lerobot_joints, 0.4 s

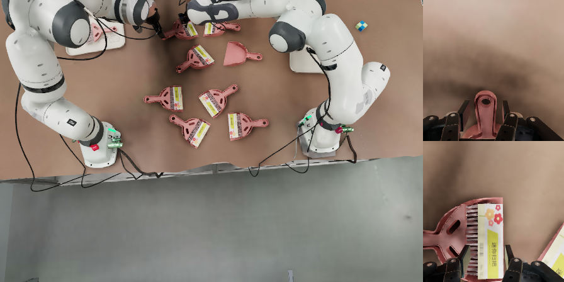R joints 45 57 1 -68 4 137 22, 562 66 47, 10 20 -97, 36 -92 -15, 51. L joints -35 26 4 -122 -14 153 -129, 517 221 55, 5 -12 -99, 94 35 1, 48. Camera -315 8 1161, 22 -1 -98, -7 -100 -1
{"right_j1.pos": 44.8, "right_j2.pos": 57.3, "right_j3.pos": 0.8, "right_j4.pos": -67.6, "right_j5.pos": 4.3, "right_j6.pos": 137.5, "right_j7.pos": 22.0, "right_grip.pos": 57, "left_j1.pos": -34.8, "left_j2.pos": 25.5, "left_j3.pos": 4.2, "left_j4.pos": -122.1, "left_j5.pos": -14.3, "left_j6.pos": 153.1, "left_j7.pos": -128.9, "left_grip.pos": 54}

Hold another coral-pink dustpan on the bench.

{"right_j1.pos": 44.0, "right_j2.pos": 58.9, "right_j3.pos": 1.5, "right_j4.pos": -67.1, "right_j5.pos": 4.5, "right_j6.pos": 138.8, "right_j7.pos": 20.8, "right_grip.pos": 57, "left_j1.pos": -34.3, "left_j2.pos": 28.6, "left_j3.pos": 3.1, "left_j4.pos": -121.6, "left_j5.pos": -15.7, "left_j6.pos": 155.9, "left_j7.pos": -128.8, "left_grip.pos": 54}
